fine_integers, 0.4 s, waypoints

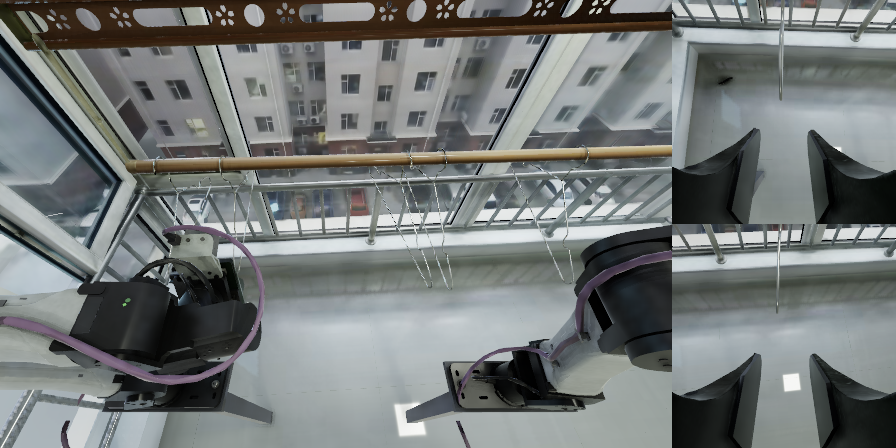R 115 -489 113, 90 -7 -43, -4 -100 7, 39. L 150 205 125, 89 4 -46, 6 -100 2, 39. Camera -80 -3 587, 63 1 -78, 0 -100 -1
11529,-48867,11285,25857,-18,16356,3935,15022,20529,12479,-26728,-910,-16200,3904

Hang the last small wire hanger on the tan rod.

11716,-48227,11303,25970,-422,16798,3974,15003,20907,12598,-26565,-815,-16192,3988
